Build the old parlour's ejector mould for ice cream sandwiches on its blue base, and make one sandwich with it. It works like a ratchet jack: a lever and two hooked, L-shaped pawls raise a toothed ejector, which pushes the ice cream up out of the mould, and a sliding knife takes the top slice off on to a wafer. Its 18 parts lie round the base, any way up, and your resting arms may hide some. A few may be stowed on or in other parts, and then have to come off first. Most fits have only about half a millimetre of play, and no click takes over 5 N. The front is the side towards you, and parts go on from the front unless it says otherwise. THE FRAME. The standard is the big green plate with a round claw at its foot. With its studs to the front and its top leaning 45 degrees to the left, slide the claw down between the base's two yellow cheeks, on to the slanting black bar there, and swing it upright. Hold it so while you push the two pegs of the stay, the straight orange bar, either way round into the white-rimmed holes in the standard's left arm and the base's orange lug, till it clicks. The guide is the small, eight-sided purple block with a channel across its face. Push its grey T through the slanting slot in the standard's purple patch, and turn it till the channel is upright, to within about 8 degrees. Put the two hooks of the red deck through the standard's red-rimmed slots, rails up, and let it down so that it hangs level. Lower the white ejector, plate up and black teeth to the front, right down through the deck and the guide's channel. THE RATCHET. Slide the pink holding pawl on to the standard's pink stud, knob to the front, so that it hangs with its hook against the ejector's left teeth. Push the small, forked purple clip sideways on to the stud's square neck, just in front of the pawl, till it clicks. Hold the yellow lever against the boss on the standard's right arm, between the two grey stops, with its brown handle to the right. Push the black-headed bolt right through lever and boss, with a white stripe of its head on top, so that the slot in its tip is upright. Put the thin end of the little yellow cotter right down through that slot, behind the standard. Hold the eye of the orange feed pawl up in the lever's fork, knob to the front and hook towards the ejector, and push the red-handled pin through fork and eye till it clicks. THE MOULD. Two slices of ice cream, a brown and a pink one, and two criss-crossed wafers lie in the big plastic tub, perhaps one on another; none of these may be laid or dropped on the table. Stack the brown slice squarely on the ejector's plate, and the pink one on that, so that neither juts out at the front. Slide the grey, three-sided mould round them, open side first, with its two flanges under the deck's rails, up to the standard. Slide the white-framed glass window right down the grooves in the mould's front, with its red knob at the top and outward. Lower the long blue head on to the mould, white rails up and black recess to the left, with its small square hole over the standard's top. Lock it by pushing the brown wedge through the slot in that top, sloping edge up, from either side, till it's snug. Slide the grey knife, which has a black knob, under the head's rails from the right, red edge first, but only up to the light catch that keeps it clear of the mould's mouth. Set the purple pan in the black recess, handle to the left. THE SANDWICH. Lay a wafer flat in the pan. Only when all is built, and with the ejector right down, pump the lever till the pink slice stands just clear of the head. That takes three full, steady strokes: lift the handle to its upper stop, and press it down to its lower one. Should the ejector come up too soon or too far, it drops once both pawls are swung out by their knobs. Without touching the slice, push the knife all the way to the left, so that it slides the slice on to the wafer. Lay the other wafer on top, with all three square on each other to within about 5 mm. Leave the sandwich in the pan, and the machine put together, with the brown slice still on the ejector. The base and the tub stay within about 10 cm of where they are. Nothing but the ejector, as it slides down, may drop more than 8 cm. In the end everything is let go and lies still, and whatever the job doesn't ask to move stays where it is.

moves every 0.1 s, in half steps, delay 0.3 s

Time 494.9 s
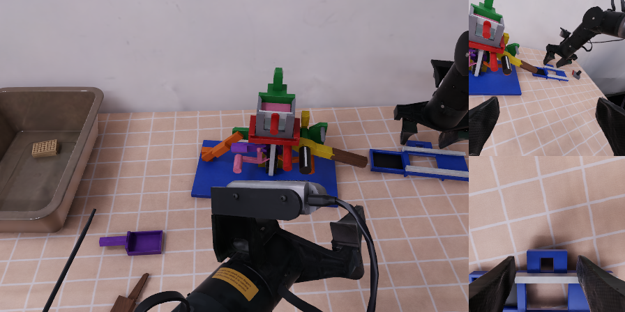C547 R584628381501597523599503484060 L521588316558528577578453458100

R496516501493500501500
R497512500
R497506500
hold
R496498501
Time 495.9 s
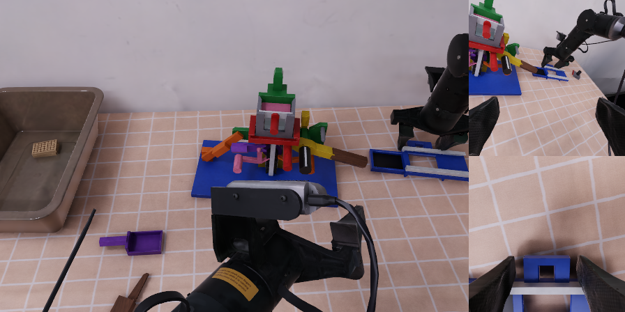C547 R584632382501598518599502484054 L521588316558528577578453458100

R499500499500500500491
R499500499500500500491
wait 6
R497490500504500501490
R497478500508500500490
R497452503524500502490
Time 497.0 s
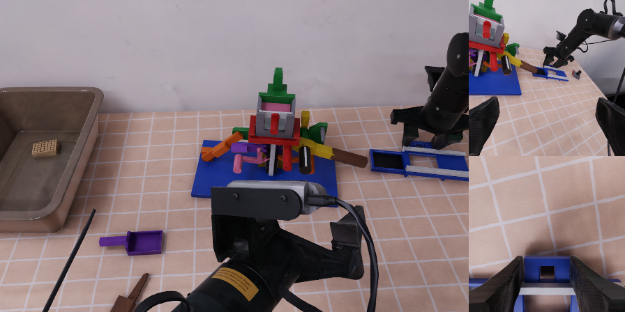C547 R584632382501598517599502484044 L521588316558528577578453458100

R496426510538500502490
R484404515547498505490
R476392518548498506490
R460398511538496513490
R445406504530496519490
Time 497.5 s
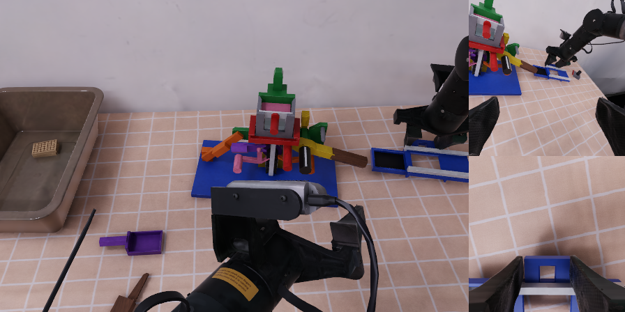C547 R583627380500596527599504485044 L521588316558528577578453458100

R432416494522494523490
R425422487518492524490
R424424483517492526490
R424422480517492526490
R418422474517492528490
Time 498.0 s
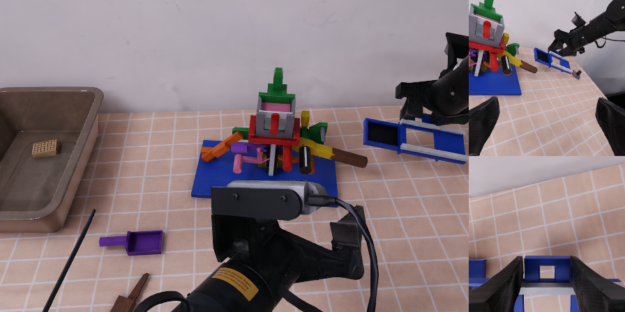C547 R575610379489589545598518488044 L521588316558528577578453458100

R415420468517492531490
R407426457515492538490
R401430448512490541490
R393434434510492550490
R389436424508494554490
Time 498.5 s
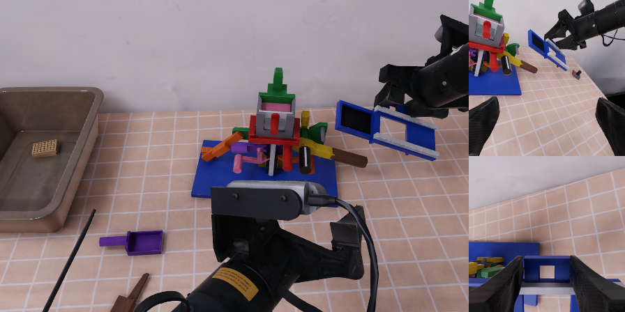C547 R559598372470581550592538494044 L521588316558528577578453458100

R389434413507498561490
R394428407507502564490
R414428405507508564490
R430430406505512562490
R459446442505510542490 L500500500500500500460
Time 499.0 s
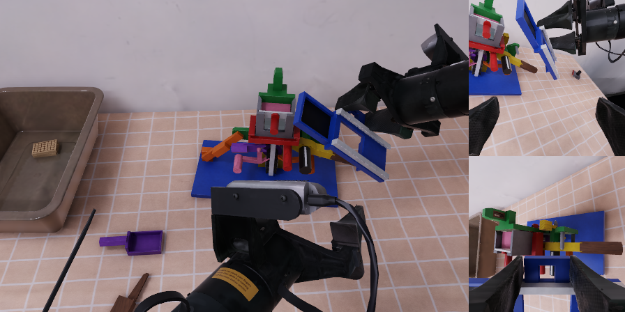C547 R537588355442564550573568498044 L521588316558528577578453458100

R480464477506506523490 L500500500500500500460
R496476501506504509490 L500500500500500500460
R497482503 L500500500500500500461
R496484501 L500500500500500500475
R496484501 L500500500500500500491
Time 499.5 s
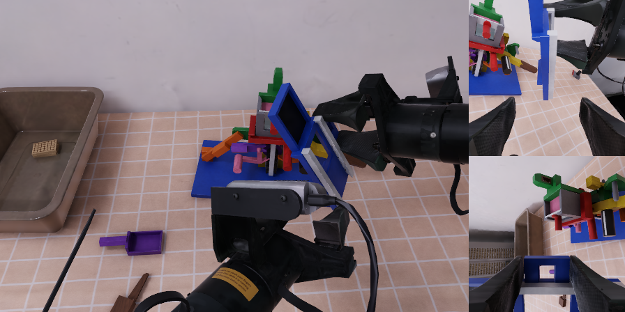C547 R526580341429543556549587495044 L521588316558528577578453458060

R496486501
R497490500
R499492501
R499494501
R499494501
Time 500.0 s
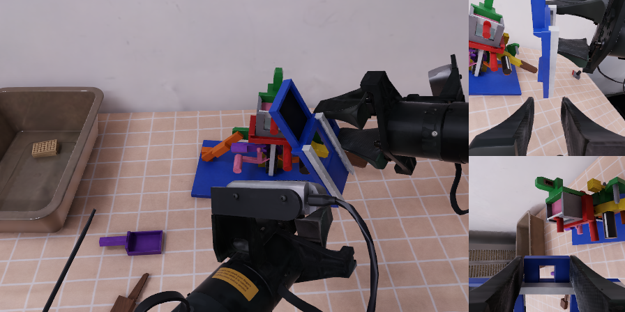C547 R527579341429542557548588495044 L521588316558528577578453458028

R499496501
hold
hold
hold
hold
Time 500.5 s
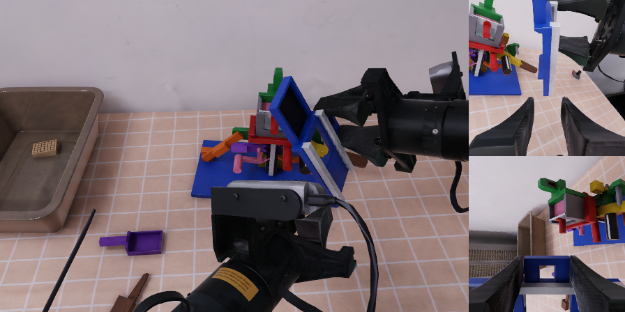C547 R526578342429541557548588496044 L521588316558528577578453458028

L510504513499500504500
L517508526499498507500
L525512534499500507500
L524518535499500507500
L520518531497500506500
L518514524
L513510516
L511510514
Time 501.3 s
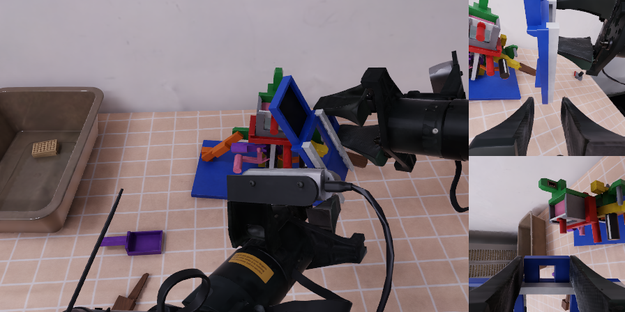C547 R526578342429541557548588496044 L524589320557529577579455459028

L513510516
L513510518
L514510520
L511510517
L508508511
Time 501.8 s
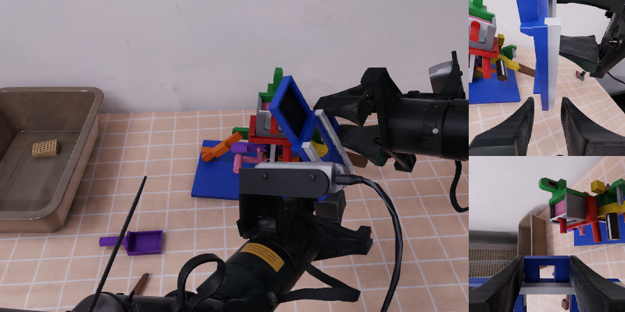C547 R526578342429541557548588496044 L526591323557530577580456458028

L506506509
L504504507
L503504506
L503506506
L501504504
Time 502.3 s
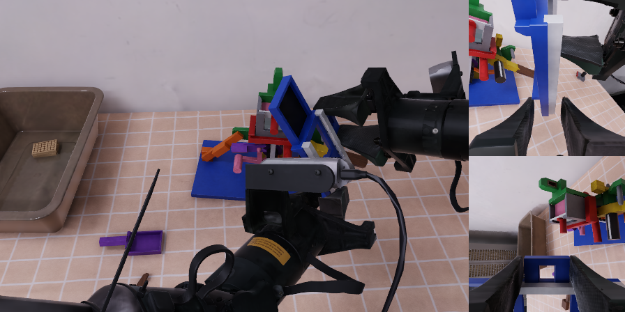C547 R526578342429541557548588496044 L528591324557530577580456458028

L501502501
L501500501
hold
hold
hold
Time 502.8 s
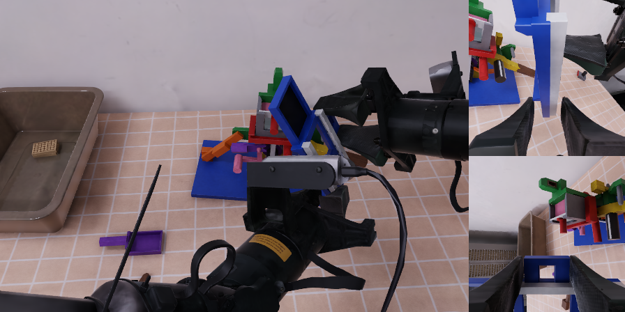C547 R526578342429541557548588496044 L528592325557531576580456459028

hold
L500500500500500500481
L500500500500500500481
L500502500500500500491
L500500500500500500494
L500500500500500500494
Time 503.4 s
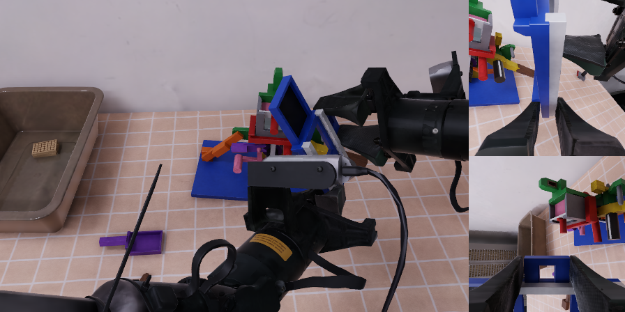C547 R526578342429541557548588496044 L528592325557531576580456459016

L500500500500500500494
hold
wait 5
R500500500500500500514
R500502500500500500510
R500502500500500500505
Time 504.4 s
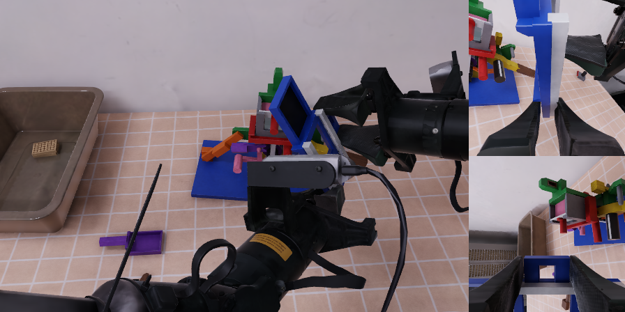C547 R526577342429541557548588496044 L528592325557531576580456459015

L500496503
R506500497 L500494503
R510498493 L500494503
R530486479 L501494501
R551476466501498496500 L500496500
R564480474510490487500
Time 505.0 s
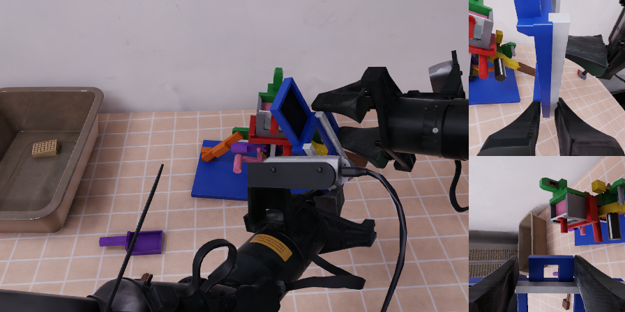C547 R526577341429541557547588496053 L528593325557532576580456459015

R568490486517484477500
R571510517531474463500 L501490516497496489490
R572516541544466454500 L504482530493492476490
R580528558553458448540 L507466558485484450490
R589540561554456447540 L509454578479480431490
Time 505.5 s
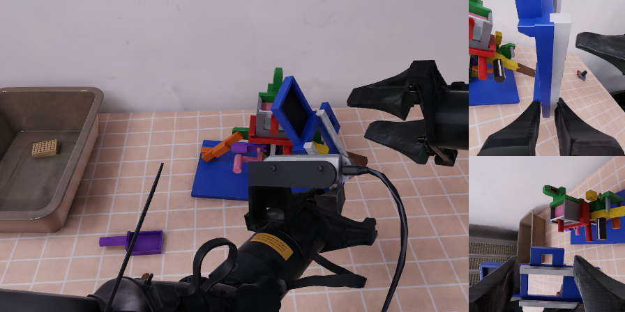C547 R536572339428541556552585505053 L528592326557531576580456459015

R562534540537468463533 L505448591476482419490
R532524516519482479514 L504444592475484415490
R510514501504492493505 L499446588475490415490
R506512500 L498448586475494415490
R507512501 L494456576478498423490
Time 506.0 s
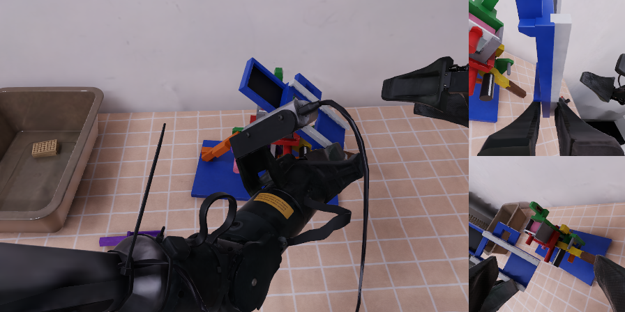C547 R551575349427544552567560544098 L529586339557520580561424476015

R507512501 L493464569479500431490
R507510501 L494488551485502448490
R503506500 L496506535489502463490
R500504500 L500510517496502479490
L503502506499502490490
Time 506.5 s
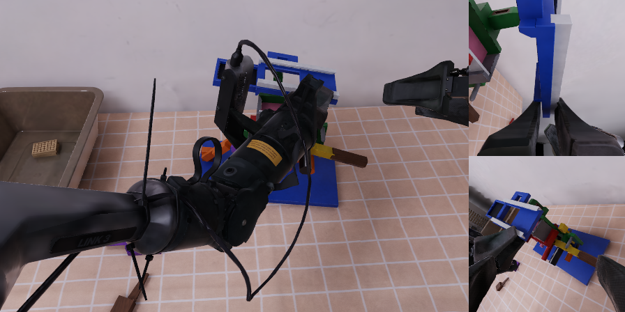C547 R551576349426545551567558546100 L528579356558504581514401495015

L503492500503502494490
L503488500
L501488501
L501490501
L501492501
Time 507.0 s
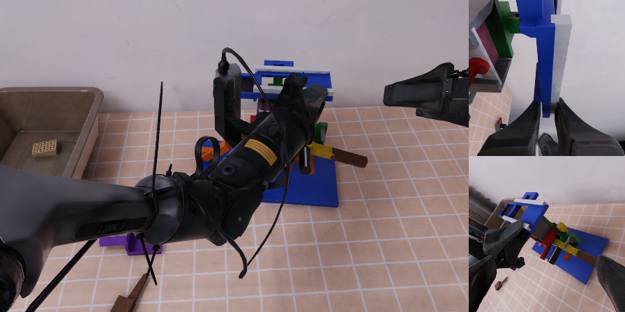C547 R552577349426545550567558546100 L527581359559501581502400500015

L500494500
hold
hold
hold
L497502500499502501490
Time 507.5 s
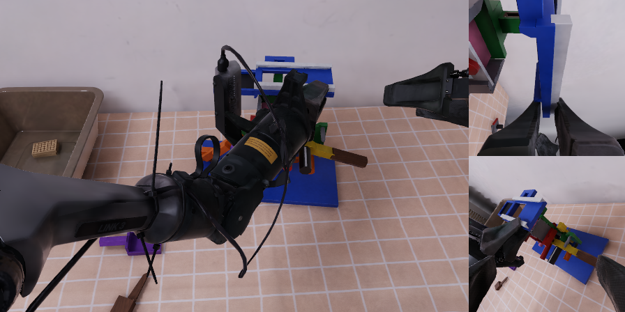C547 R552577349426545550567558546100 L527580359559499581501400498015

L493504499499504501490
L494506497
L496506496
L497504497
L497502497
L497502497
L497504497
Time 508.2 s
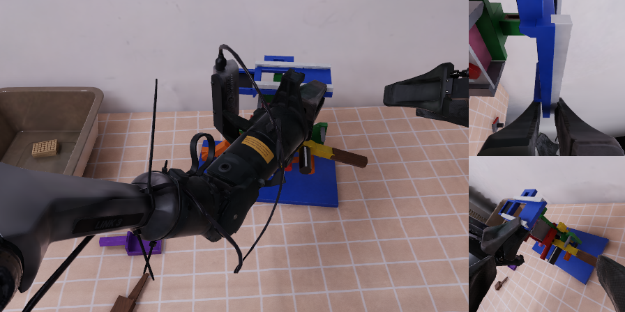C547 R552577349426545550567558546100 L527580360560499580501400498015

L497502497
hold
hold
hold
hold
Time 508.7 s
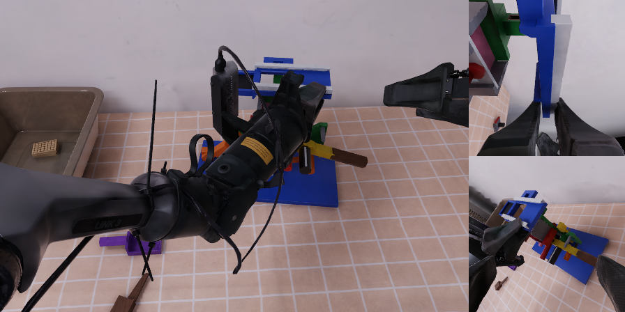C547 R552577349426545550567558546100 L527581360560500580501400499015

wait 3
L501502501
L503504500
L503504500
L500506500
L500508500
L503510500
L501510501
L501512501
L501512501
L501512501
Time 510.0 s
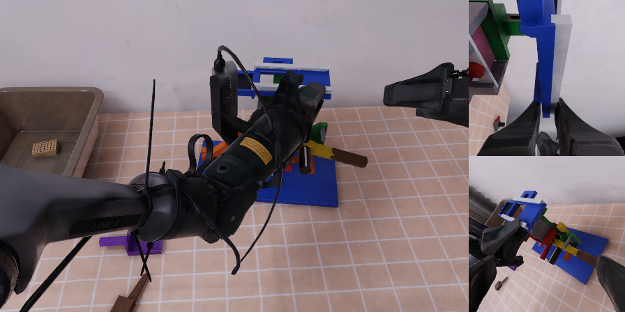C547 R552577349426545550567558546100 L527581359560500580501400499015

L501510501
L501506501
L501506501
L501506501
L501504501
L501502499
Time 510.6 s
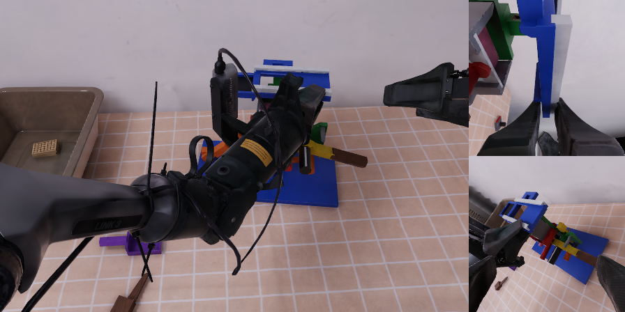C547 R552577349426545550567558546100 L527582359560500580501400499015

hold
hold
hold
hold
L500504500499500501490
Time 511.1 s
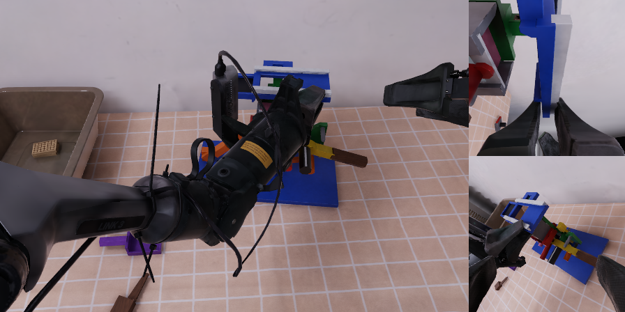C547 R552577349426545550567558546100 L527582360560500580501400498015

L499508501
L499514501
L499520501
L499520501
L497522503
L497526503
L496524501
L496526501
L497522503
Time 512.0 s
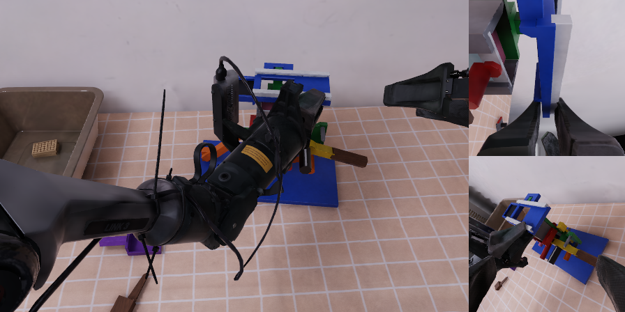C547 R552577349426545550567558546100 L527584360560499580501400497015

L497518503
L497518503
L497520503
L496518501
L496514501
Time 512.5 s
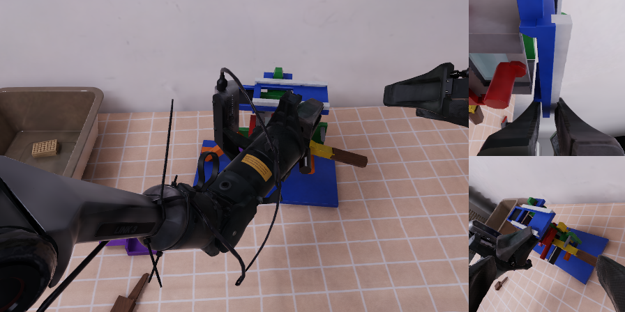C547 R552577349426545550567558546100 L527588360560500580502400498015

L496508501
L497506503
L497506503
L497506503
L497506503
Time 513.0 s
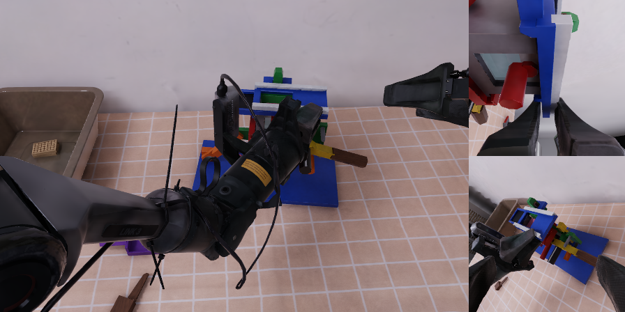C547 R552577349426545550567558546100 L527590359561499580502400498015

L497506503
L497504503
L499500501
L500496500500500500490
L500496500500500500514
L500498500500500500506
hold
hold
L501498499
L501498499
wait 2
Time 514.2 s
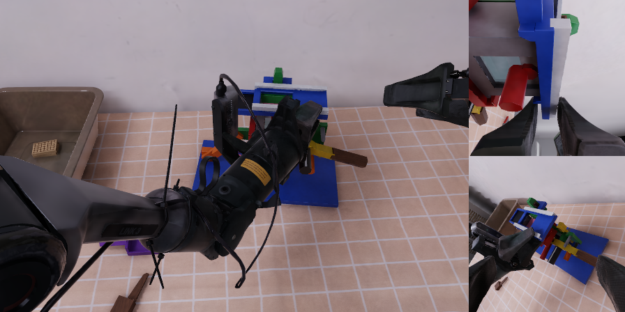C547 R552577349426545550567558546100 L527590360560499580501400498021

hold
L497498491
L493498487
L480502466501500504500
L472500449501502507500
L479508445501506521500
L492516449501508535500
L509524455503514551500
L519532459501518564500
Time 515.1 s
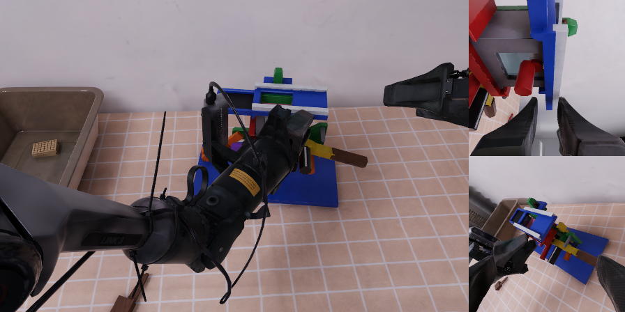C547 R552577349426545550567558546100 L522591355560502580505400499021

L510540468495518564522
L499542473493518558522
L477538486487510547510
L463534494483504537500
L443534502479496530500
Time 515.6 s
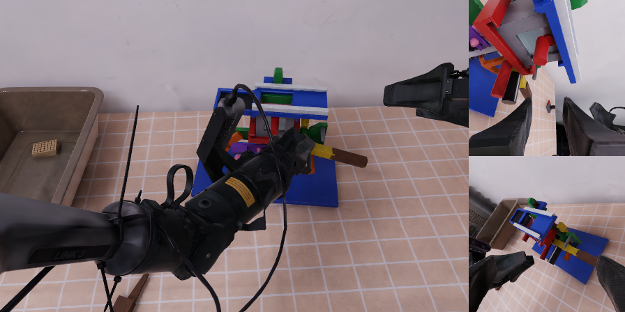C547 R552577349426545550567558546100 L522597347562526574539408500037

L435534505476492527500
L419538501470488524500
L410546497463484522500
L388552487455476520500
L376558477448470518500
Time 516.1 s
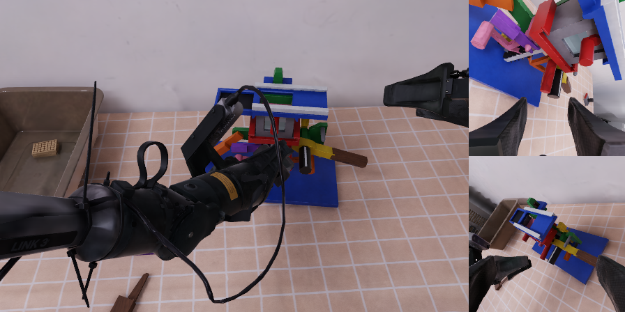C547 R552577349426545550567558546100 L512606345553551567560421513042

L372556461443466514500
L376550451442464512500
L391540444448466510500
L406532441450470507500
L418524440456474504500
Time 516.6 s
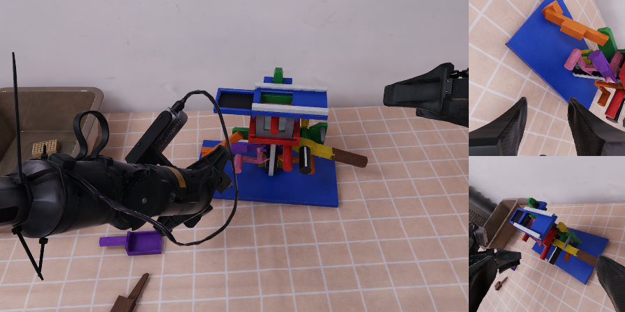C547 R552577349426545550567558546100 L489615342533577554564439547042

L425520439459476504500
L434516433459476504500
L437512430458476503500
L437508419456474501500
L437504411452472500500
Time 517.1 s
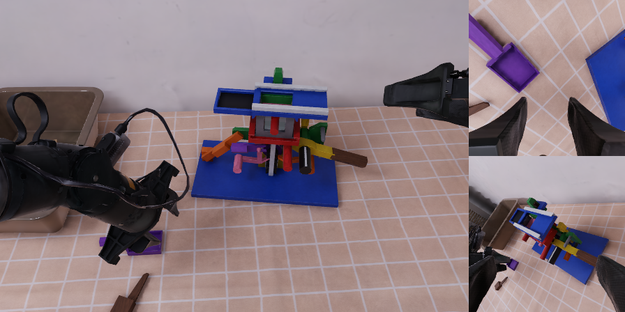C547 R552577349426545550567558546100 L470620331520592533554461575042

L438496398446470500500
L440490385442468498500
L461492415458476497500
L482496448475486497500
L497498477490496499500
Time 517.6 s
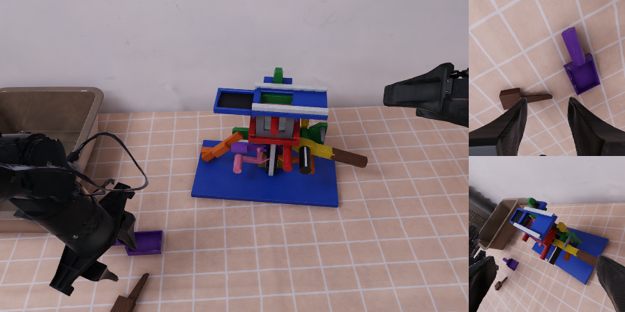C547 R552577349426545550567558546100 L457620316515598508538487592042

L501500490
L501500493
L501500493
L501500496
L501500496
L501500496
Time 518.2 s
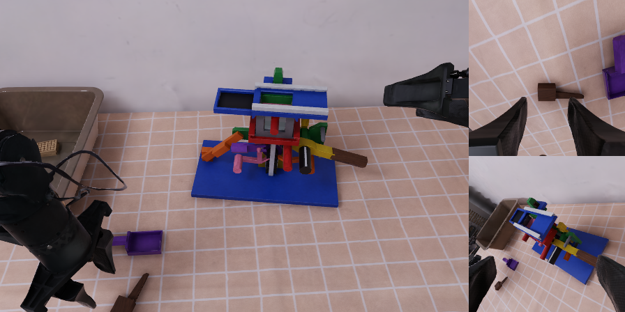C547 R552577349426545550567558546100 L453619308516599496531499595042

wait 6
L503516500
L506532500
L507542501
L507544504
L506538506500500500500
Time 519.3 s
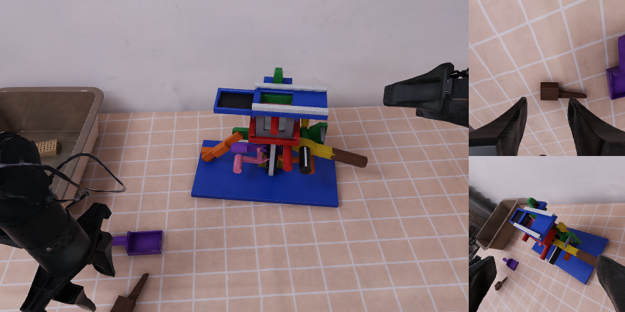C547 R552577349426545550567558546100 L453620307516598494530501595042

L506532506
L506524506
L504522504
L504522504
L503524506
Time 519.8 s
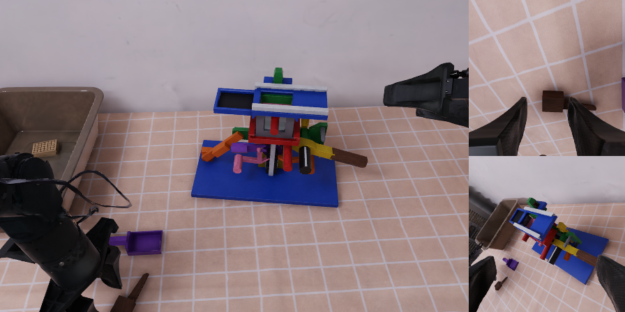C547 R552577349426545550567558546100 L454627306517598493529502596042

L503524506
L501520504
L501514504
L501510504
L501508504
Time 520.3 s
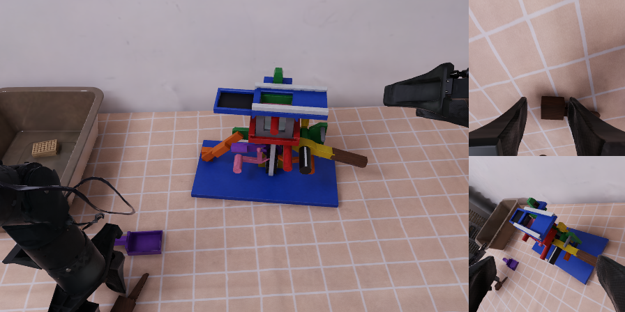C547 R552577349426545550567558546100 L455630306517598493528502596042

L501508504
L501508504503502500474
L500506503503502500474
L500502503501502501487
L500502503501500501492
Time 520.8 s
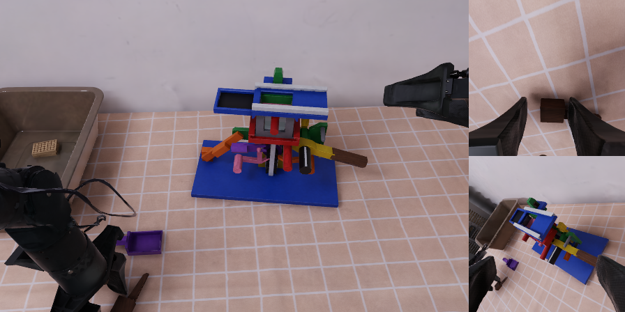C547 R552577349426545550567558546100 L455631306517598493529502596036

L500502503500500500492
L500502503500500500492
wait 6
R497498500506494492500 L501488501
R492496500510488485500 L500476500
R486492500523476469500 L508450511506506497490
R482486498536466456500 L517426528514510494490
R483484500543460447500 L535414558531522489490
R484482501546458444500 L550416579544532485490
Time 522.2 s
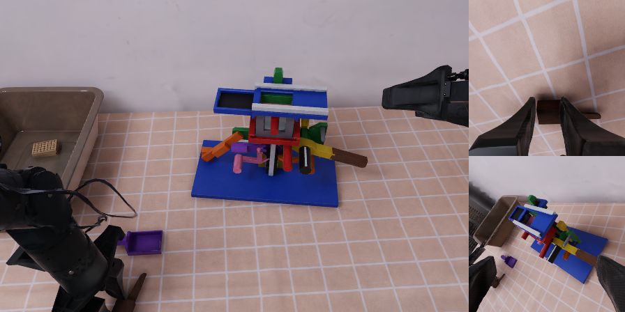C547 R551577348427547549568554550100 L455631307517598494530501596025

R487478504547458442500 L564416602559542483490
R491474506548458444500 L577412618571544483490
R494470508548458444500 L580398629581544485490
R494466508548458444500 L577386629585542489490
R497462511550460445500 L570372622588538495490
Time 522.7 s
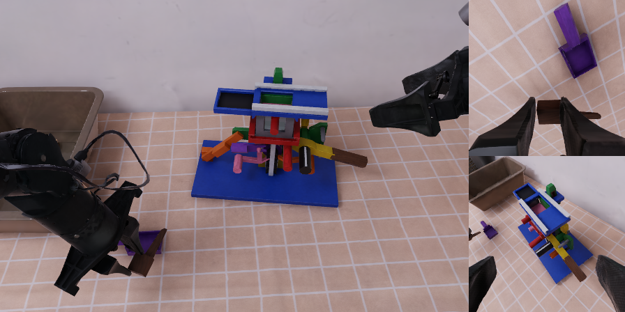C547 R546575348432560542560513579100 L464618320525596514546475585025

R500460511550460445500 L564360616588534501490
R503452514551462444500 L553352605586526505490
R504446516553462442500 L545346596583520508490
R504456513538476462500 L533356588579516515490
R506468509523488480500 L526364581578512519490
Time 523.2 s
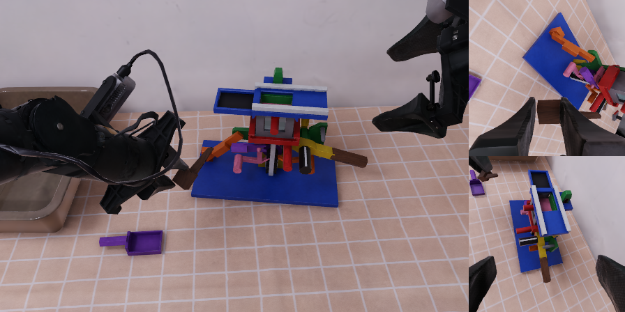C547 R544571349443570542529469591100 L479599344539575553564436544025

R504476504511498494500 L525396579575508533490
R504478504509500497500 L526428581569504544490
R504480504507500499500 L525460577563498556490
R503480503507502499500 L521478572558494564490
R504484501 L515490561549490564490
